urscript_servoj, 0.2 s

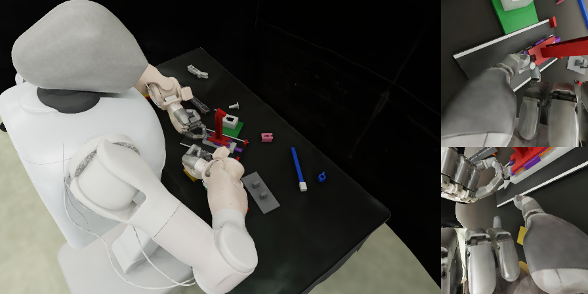R joints 44 -57 11 105 105 -48 -23, 305 -20 77, 56 77 -29, 80 -60 -5, 40, tips -49 -72 200, -45 -121 199, -22 -78 97, -3 -80 91, 16 -85 80. L joints 65 -53 -5 101 141 -34 -1, 391 59 63, 72 -46 -52, -53 -85 1, 9, tips -39 87 191, -39 106 192, -25 78 97, -3 80 93, 15 86 83. Camera -18 -594 950, 36 49 -79, 80 -61 -1
servoj([0.7629, -0.9945, 0.1977, 1.8348, 1.8379, -0.8452, -0.4043]) # right
rq_move(146) # right
set_thumb([-0.049, -0.072, 0.200]) # right
set_index([-0.045, -0.121, 0.199]) # right
set_middle([-0.022, -0.078, 0.097]) # right
set_ring([-0.003, -0.080, 0.091]) # right
set_little([0.016, -0.085, 0.080]) # right
servoj([1.1354, -0.9255, -0.0916, 1.7641, 2.4686, -0.5888, -0.0090]) # left
rq_move(231) # left
set_thumb([-0.039, 0.087, 0.191]) # left
set_index([-0.039, 0.106, 0.192]) # left
set_middle([-0.025, 0.078, 0.097]) # left
set_ring([-0.003, 0.080, 0.093]) # left
set_little([0.015, 0.086, 0.083]) # left

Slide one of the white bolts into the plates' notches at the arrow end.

rq_move(140) # right
servoj([1.1040, -0.9170, -0.0508, 1.7430, 2.4553, -0.6263, -0.0084]) # left
rq_move(255) # left
